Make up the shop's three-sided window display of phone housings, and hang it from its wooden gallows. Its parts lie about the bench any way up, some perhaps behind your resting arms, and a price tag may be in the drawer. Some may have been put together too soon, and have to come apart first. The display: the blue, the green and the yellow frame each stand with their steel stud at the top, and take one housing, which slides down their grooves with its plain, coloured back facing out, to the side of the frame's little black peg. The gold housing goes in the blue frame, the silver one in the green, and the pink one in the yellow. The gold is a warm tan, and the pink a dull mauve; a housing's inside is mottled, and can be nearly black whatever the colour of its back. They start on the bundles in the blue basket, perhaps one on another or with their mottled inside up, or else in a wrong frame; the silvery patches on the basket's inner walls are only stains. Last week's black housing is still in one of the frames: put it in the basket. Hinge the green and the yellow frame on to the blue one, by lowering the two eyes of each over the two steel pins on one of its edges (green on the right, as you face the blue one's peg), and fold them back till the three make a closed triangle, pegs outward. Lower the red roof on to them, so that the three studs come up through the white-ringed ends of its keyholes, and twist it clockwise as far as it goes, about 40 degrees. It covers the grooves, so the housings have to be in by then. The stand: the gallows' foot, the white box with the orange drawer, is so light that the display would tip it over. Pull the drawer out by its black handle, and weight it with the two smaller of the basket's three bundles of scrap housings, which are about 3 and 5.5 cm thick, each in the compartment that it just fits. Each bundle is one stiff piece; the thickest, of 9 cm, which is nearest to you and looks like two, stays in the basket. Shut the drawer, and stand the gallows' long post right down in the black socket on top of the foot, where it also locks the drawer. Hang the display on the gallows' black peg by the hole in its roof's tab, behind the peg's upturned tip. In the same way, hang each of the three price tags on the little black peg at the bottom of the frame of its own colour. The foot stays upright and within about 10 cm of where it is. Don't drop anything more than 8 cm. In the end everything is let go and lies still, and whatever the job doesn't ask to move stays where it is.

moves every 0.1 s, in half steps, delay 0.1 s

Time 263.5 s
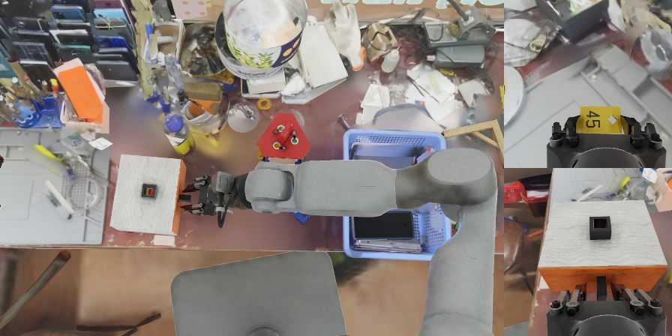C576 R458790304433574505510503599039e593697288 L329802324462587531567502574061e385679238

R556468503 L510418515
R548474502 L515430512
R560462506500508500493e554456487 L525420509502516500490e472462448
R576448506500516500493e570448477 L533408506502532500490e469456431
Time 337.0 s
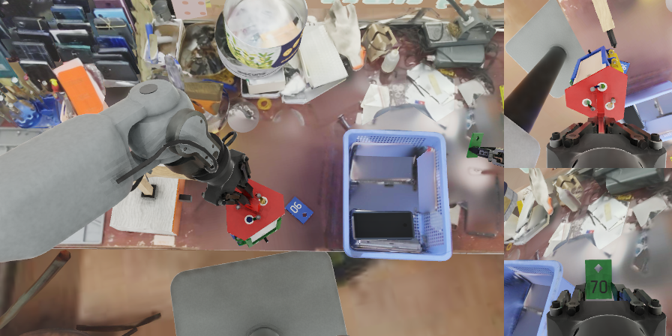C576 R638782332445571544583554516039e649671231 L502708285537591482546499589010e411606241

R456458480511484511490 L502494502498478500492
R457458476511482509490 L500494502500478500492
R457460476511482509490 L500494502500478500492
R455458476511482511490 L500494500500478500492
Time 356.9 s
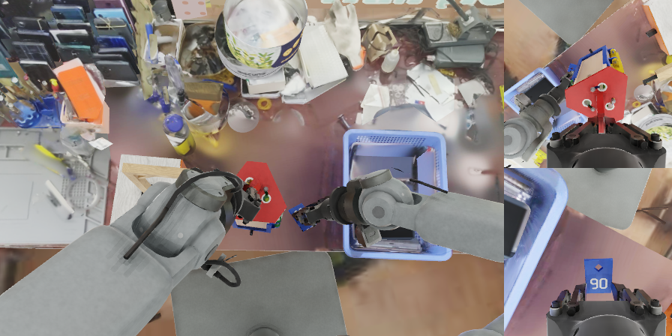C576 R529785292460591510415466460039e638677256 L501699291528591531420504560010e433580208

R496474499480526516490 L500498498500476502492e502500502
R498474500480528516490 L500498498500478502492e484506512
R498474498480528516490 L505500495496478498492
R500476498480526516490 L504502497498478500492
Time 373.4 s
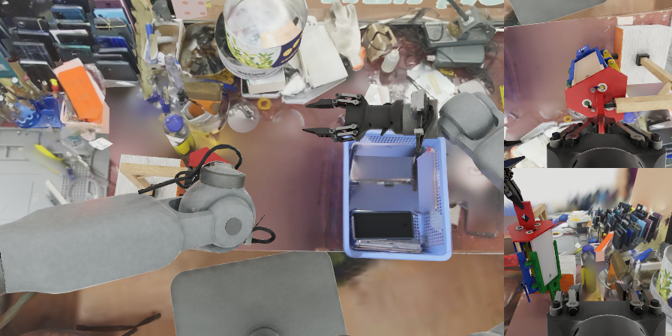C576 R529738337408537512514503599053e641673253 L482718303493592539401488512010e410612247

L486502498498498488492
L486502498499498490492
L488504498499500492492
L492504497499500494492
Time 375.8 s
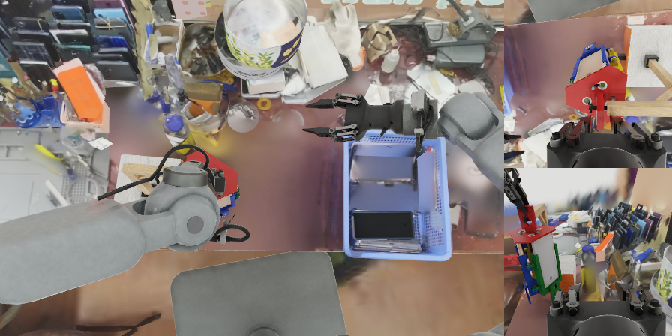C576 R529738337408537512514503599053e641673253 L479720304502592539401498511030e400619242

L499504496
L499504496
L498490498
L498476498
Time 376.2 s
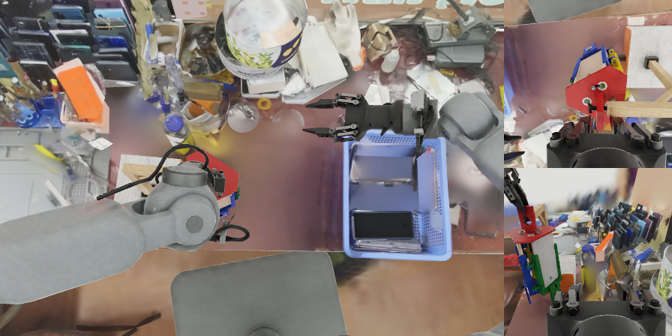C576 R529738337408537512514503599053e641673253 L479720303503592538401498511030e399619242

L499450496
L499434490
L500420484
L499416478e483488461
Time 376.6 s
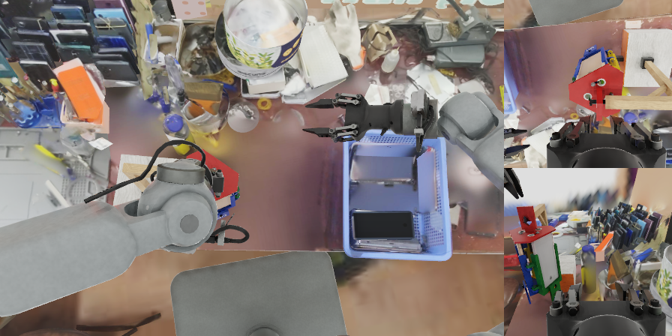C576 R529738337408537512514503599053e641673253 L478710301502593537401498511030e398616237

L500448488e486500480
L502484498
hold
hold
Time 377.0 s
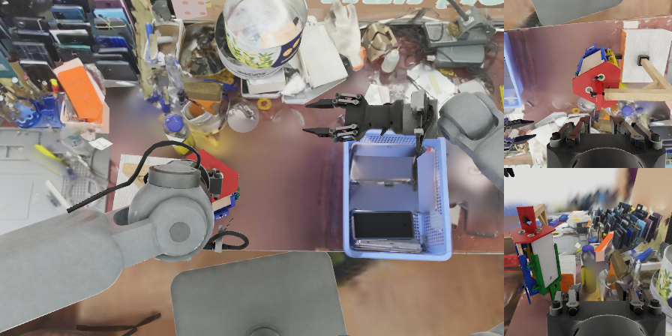C576 R529738337408537512514503599053e641673253 L478701299503592538401498511030e397614233

hold
hold
hold
hold
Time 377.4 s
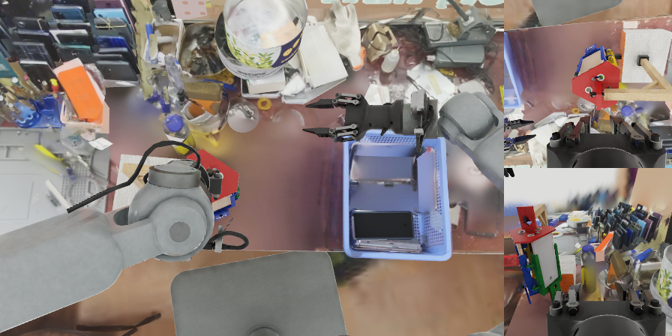C576 R529738337408537512514503599053e641673253 L478701299503592538401498511030e397614233

hold
hold
hold
hold
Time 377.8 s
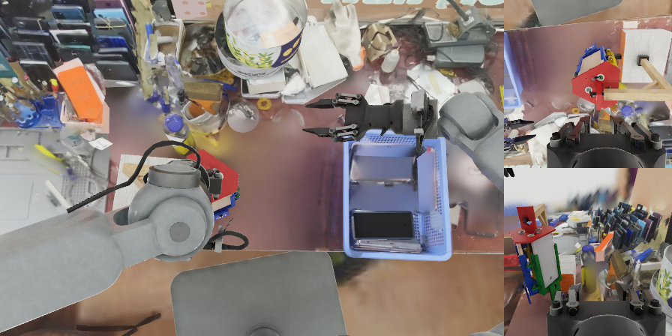C576 R529738337408537512514503599053e641673253 L478701299503592538401498511030e397614233

hold
hold
hold
hold
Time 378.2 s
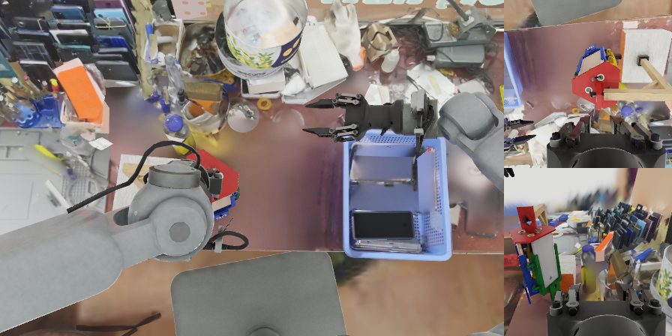C576 R529738337408537512514503599053e641673253 L478701299503592538401498511030e397614233

done
